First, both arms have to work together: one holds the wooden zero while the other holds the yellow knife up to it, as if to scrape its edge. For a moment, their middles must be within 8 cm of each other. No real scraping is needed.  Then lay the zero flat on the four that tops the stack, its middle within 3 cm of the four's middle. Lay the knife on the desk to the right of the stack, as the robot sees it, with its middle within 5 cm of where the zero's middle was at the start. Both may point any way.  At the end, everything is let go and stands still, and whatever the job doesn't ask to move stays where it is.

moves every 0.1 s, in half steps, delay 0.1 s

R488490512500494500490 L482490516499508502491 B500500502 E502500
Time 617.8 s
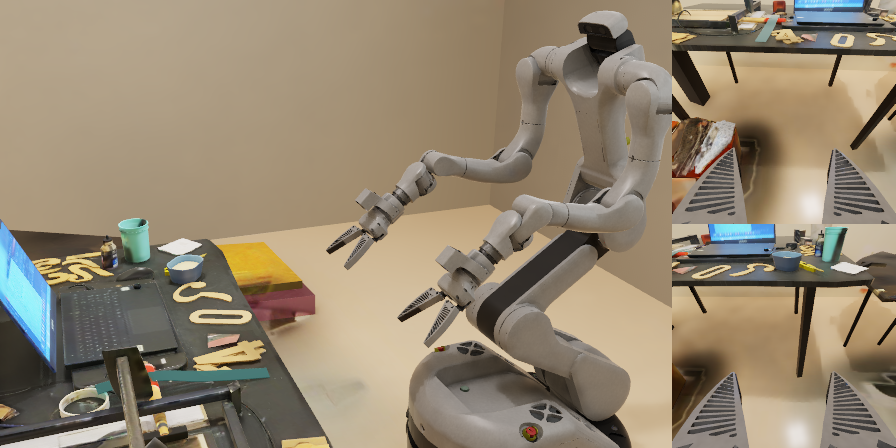C520 R501707746429563468461502592119e641650795 L546709641430565471461499592119e685650687 E500530

R476478527500486500490 L466476534498516504490
R456462549502478501476 L444460550499524508476
R445452559503474503481 L431450562498530510482
R437446573503472503471 L422444567496532509472
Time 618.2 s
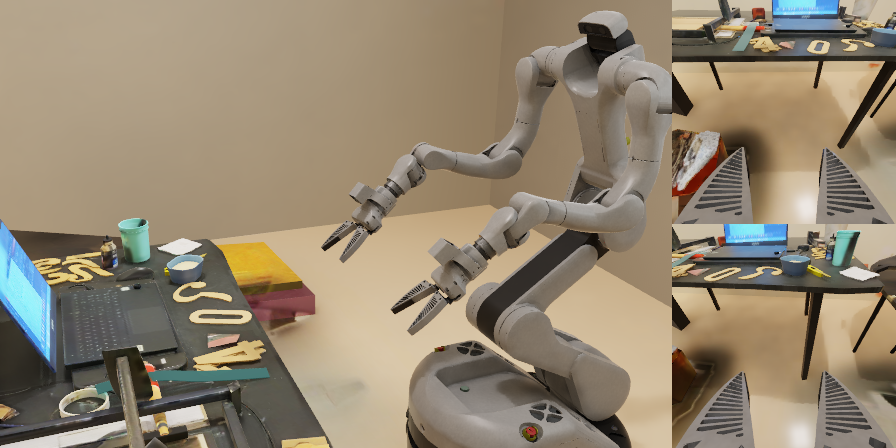C520 R497703750434563459449503586093e633650804 L538705650424562481474498597093e683648683 E500530

R432440575503470503481 L419440568496534509481
R429438576502470505473 L420438566498534510474
R430438573502472505483 L422440561497532512483
R443450558502478505482 L437450547496526509482
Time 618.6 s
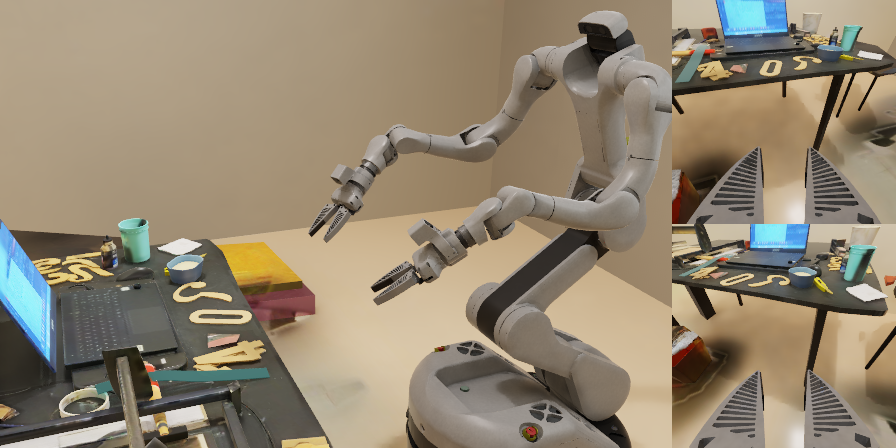C520 R486694763444563446432502573053e617643820 L523695665418557500498498600054e676643676 E500530

R454456542502482505491 L450460537497520507491
R476474520501490503495 L471474518498510504500
R485484509 L488486504
R497494497 L496496498
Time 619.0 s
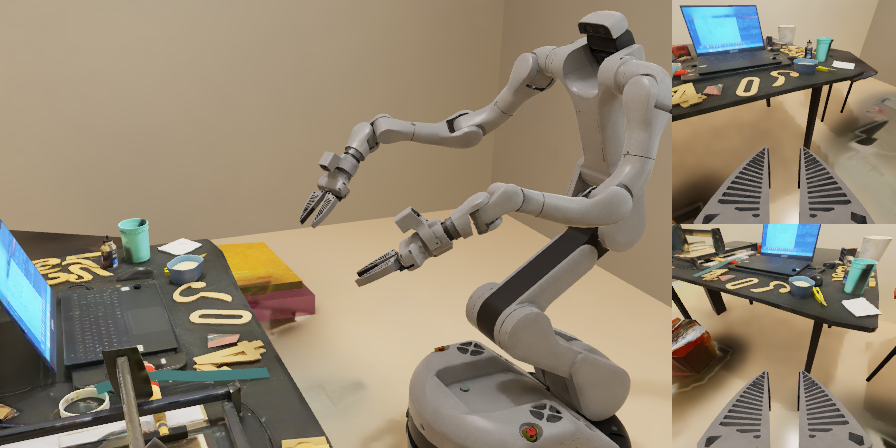C520 R479688770448562441425500566039e607636826 L515689672416554508510500600040e670639672 E500530

R500496496
R500496496
R500496496
R500496496
R500496496
R500496496
R500498496
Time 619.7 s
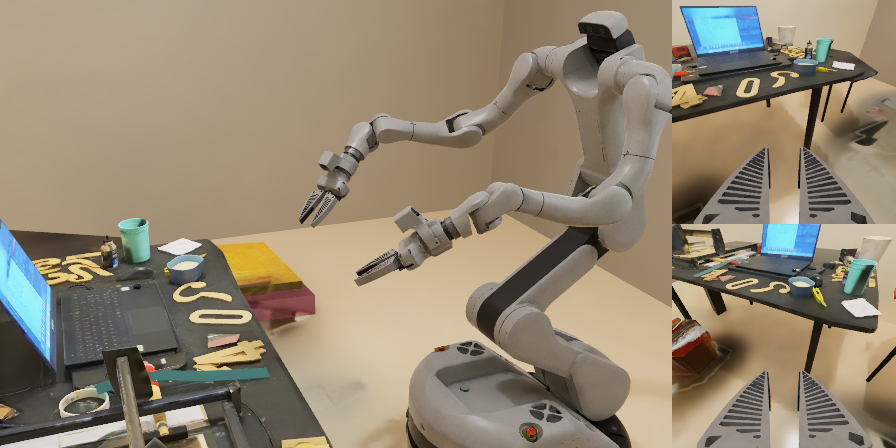C520 R479687771449562441425500566039e607636826 L515688672416554508510500600040e669639672 E500530

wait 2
B505499500
B510499501
B515498501
B519498501
B521497501
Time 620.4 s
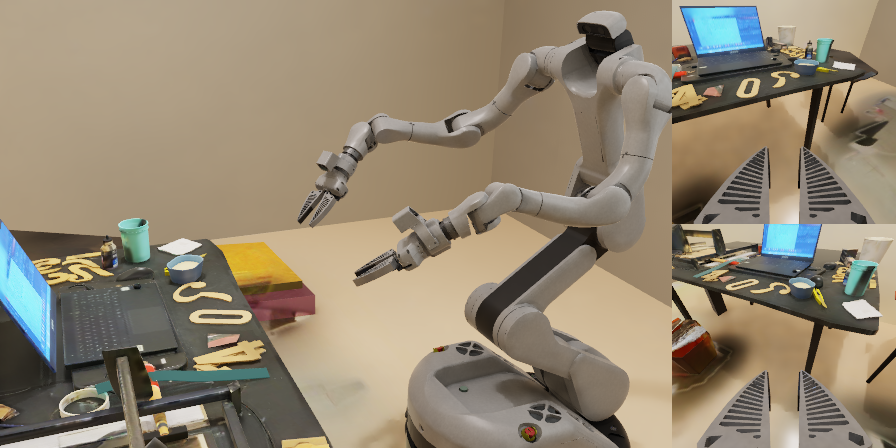C520 R478687769449562441425500566039e605636825 L513688671416554508510500600040e668639671 E500530

B522497502
B522496502
B522496502
B522495502
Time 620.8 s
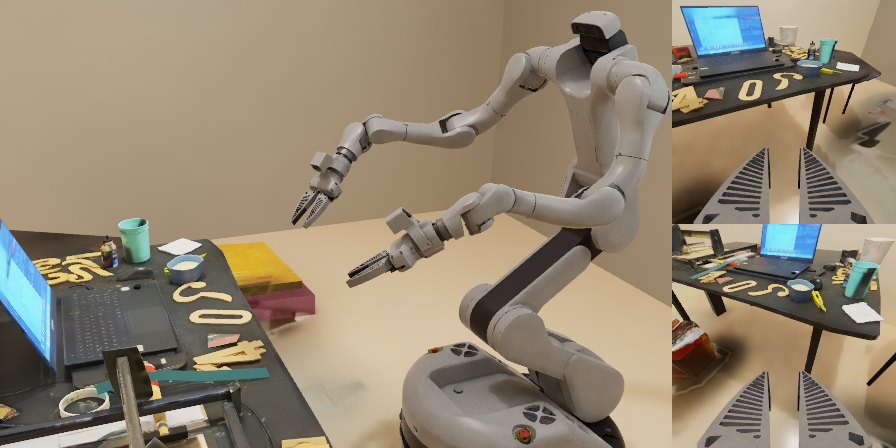C520 R473687767449562441424500565039e601635823 L509688669416554508510500600040e664639670 E500530

B522495501
B522495501
B522495501
B522496502
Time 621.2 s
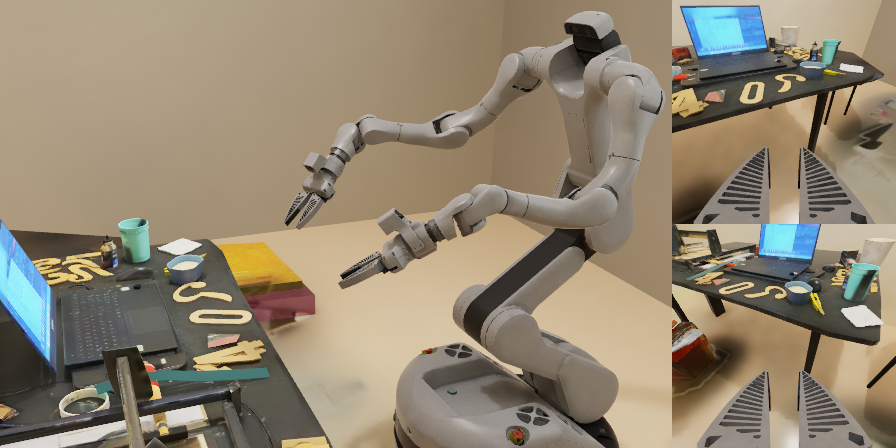C520 R468687765449562441424500565039e595635822 L504688667416554508509500600040e659639668 E500530

B522496502
B522496502
B522495502
B521495501
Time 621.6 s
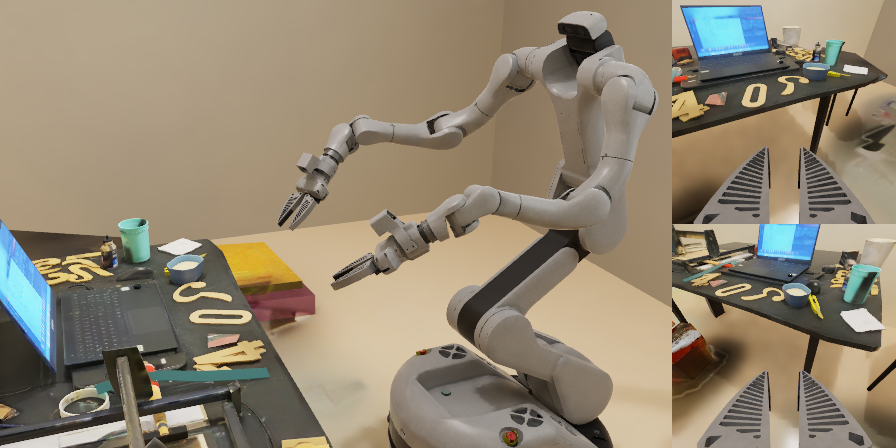C520 R463687763449562441424500565039e590635820 L499688665416554508509500600040e654639667 E500530

B521495501
B521495501
B522495502
B522496502
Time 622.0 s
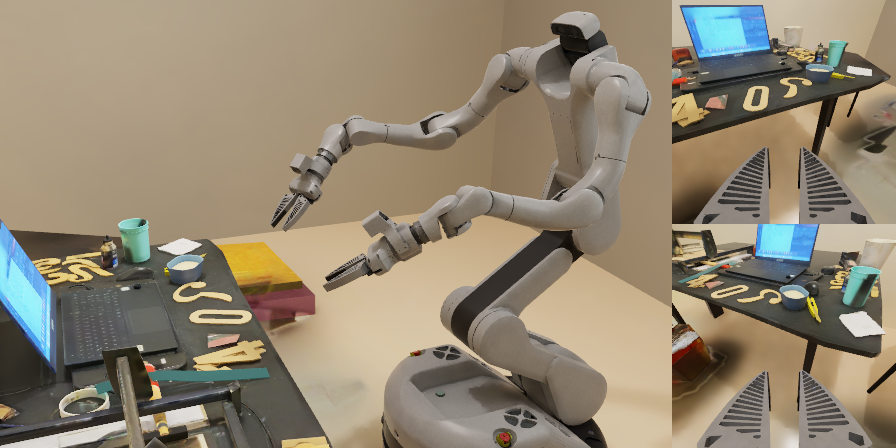C520 R458687762449562440424500565039e585635818 L495688664416554507509500600040e650639665 E500530

B522496502
B522496502
B522495502
B522495501
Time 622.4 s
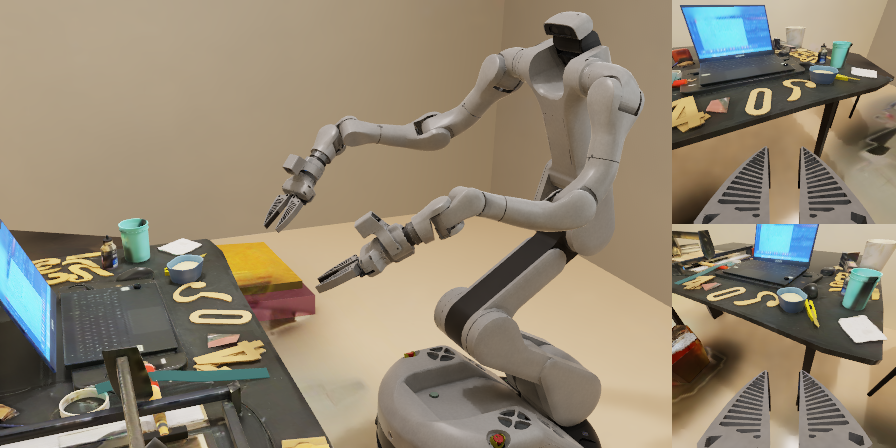C520 R454687760450562440424500565039e581635817 L491688662416554507508500600040e645639664 E500530

B522495501
B522495501
B522495502
B522496502
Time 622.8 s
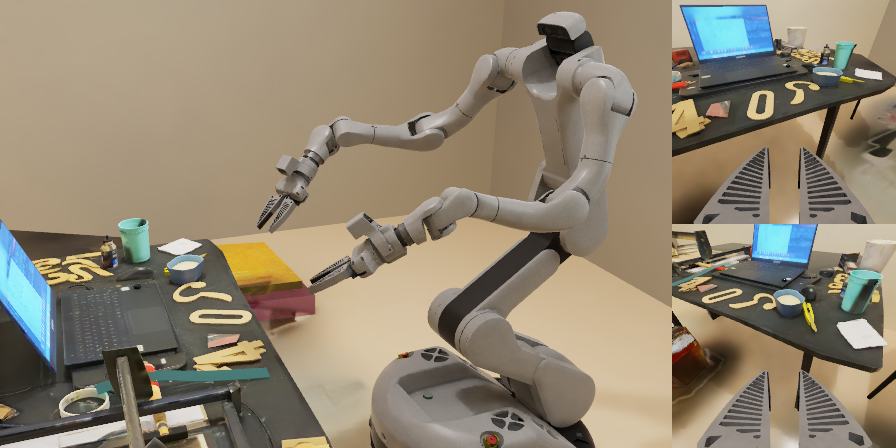C520 R449687758450562440423500564039e575636815 L486688660416554507508500600040e641639663 E500530

B522496502
B521496501
B521495502
B521495502
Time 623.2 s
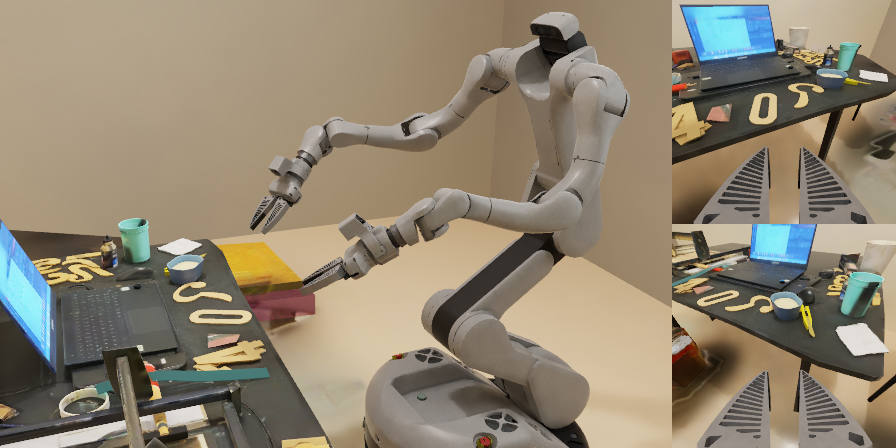C520 R443687755450562440423500564039e570636814 L481688658416554507508500600040e635639661 E500530

B522495502
B522495501
B522495501
B522496501
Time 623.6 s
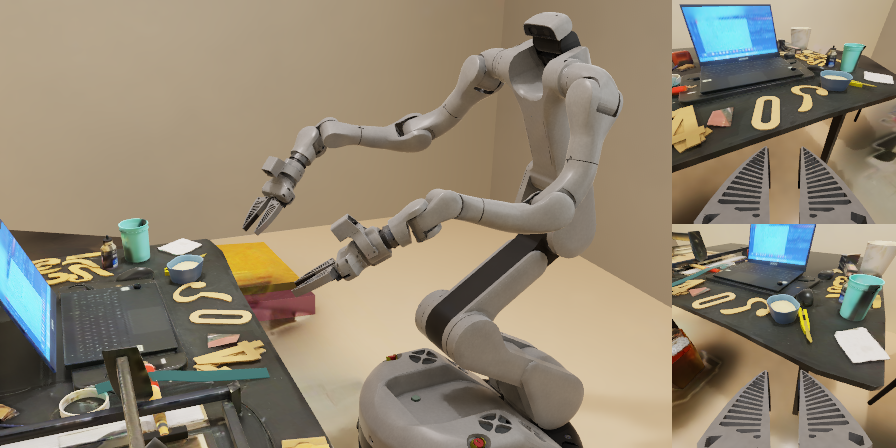C520 R438687754450562440423500564039e565636812 L476688656416554506508500600040e631639660 E500530

B522496502
B522496502
B522495502
B522495502
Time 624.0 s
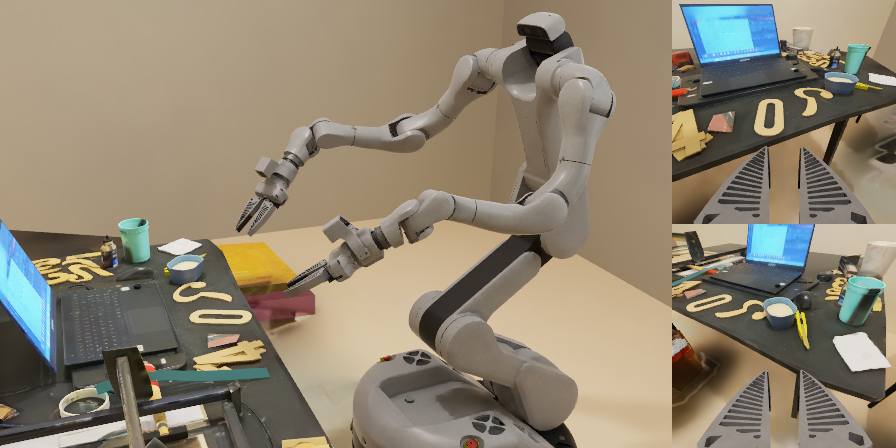C520 R433687751450562440423500564039e560636810 L472688654416554506507500600040e626639658 E500530

B522495501
B522495501
B521495502
B521495502
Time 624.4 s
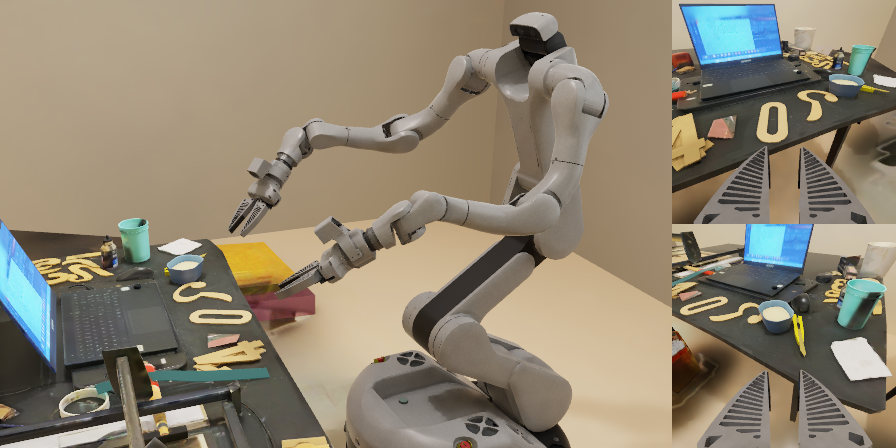C520 R429687750450562440423500563039e555636809 L467688652416554506507500600040e622639657 E500530

B521496502
B522496501
B522496501
B522495502
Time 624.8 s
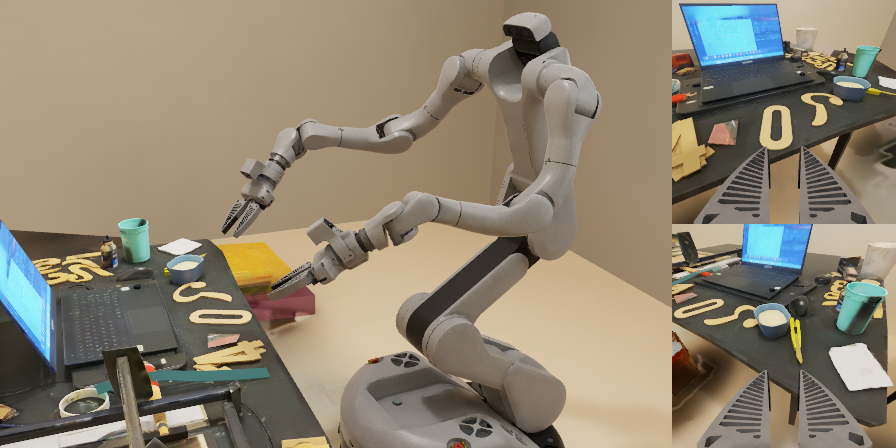C520 R424687747451562439423500563039e549636807 L462688650416554506507500600040e617639655 E500530

B522495502
B522495502
B522495502
B522495501
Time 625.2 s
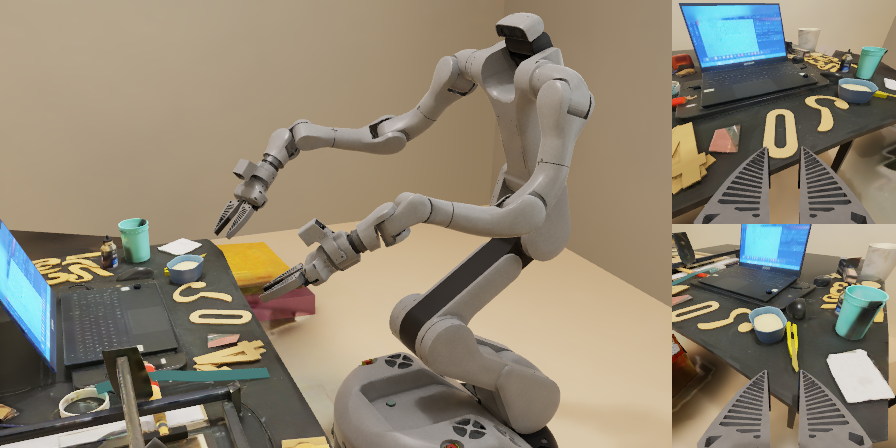C520 R419687745451562439422500563039e544636805 L458688648416554505506500600040e612639654 E500530

B522496501
B522496502
B521496502
B521495502
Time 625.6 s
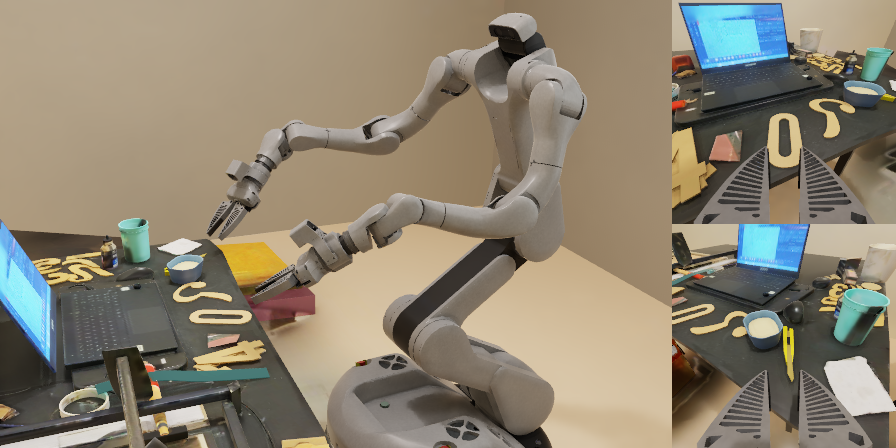C520 R414687743451562439422500563039e539636804 L453688646416554505506500600040e608639652 E500530

B521495501
B522495501
B522495501
B517496501
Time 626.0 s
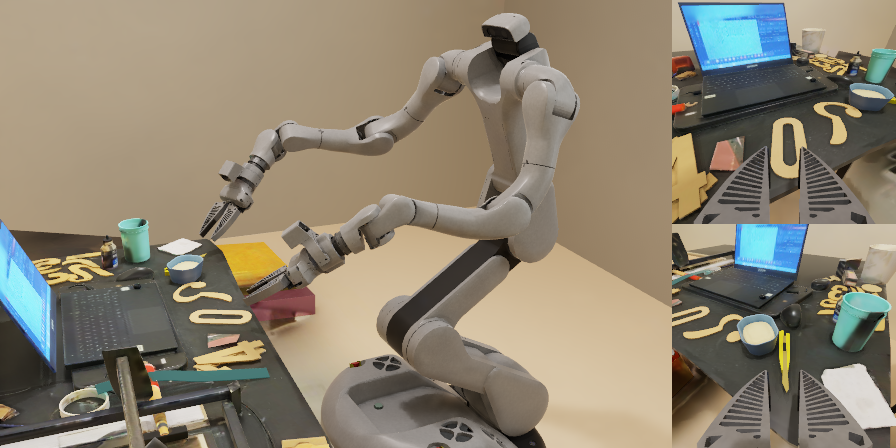C520 R409687741451562439422500563039e534636802 L448688644416554505506500600040e603639651 E500530

B512497501
B507497501
hold
hold
